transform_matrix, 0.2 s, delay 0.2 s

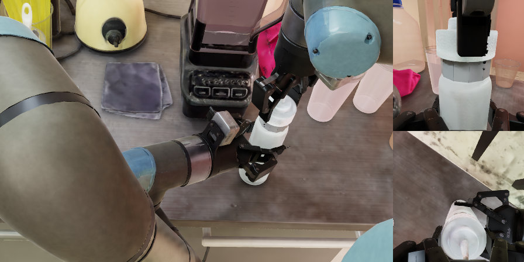R 511 -227 209, 0 0 -100, -56 83 0, 59. L 514 -235 120, 47 -84 -26, -87 -49 -1, 60. Camera -3 0 801, 61 -11 -79, -3 -99 12
right matrix: -0.831 -0.557 0.001 0.511 -0.557 0.831 -0.004 -0.227 0.001 -0.004 -1.000 0.209; gripper: 0.059
left matrix: 0.121 -0.873 0.472 0.514 -0.228 -0.487 -0.843 -0.235 0.966 -0.005 -0.258 0.120; gripper: 0.060

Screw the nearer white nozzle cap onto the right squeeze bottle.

right matrix: -0.830 -0.557 0.001 0.511 -0.557 0.830 -0.004 -0.227 0.001 -0.004 -1.000 0.203; gripper: 0.020
left matrix: 0.121 -0.873 0.472 0.514 -0.227 -0.487 -0.843 -0.235 0.966 -0.005 -0.257 0.120; gripper: 0.021
